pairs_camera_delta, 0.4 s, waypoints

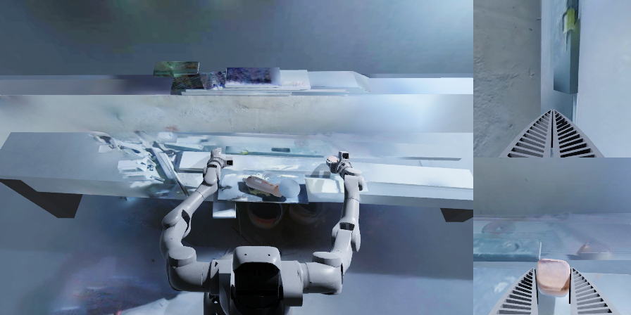R 573 19 1603, 5 -24 97, 100 2 -4, 51. L -103 -47 1658, 5 -38 92, -1 92 38, 0. Camera 1451, -2 -55 -83

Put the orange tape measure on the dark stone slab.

R: position x=-140 y=+71 z=-44 rotation rx=-0.7 ry=-10.0 rz=-14.5 grip=-10 | L: position x=+0 y=+0 z=+0
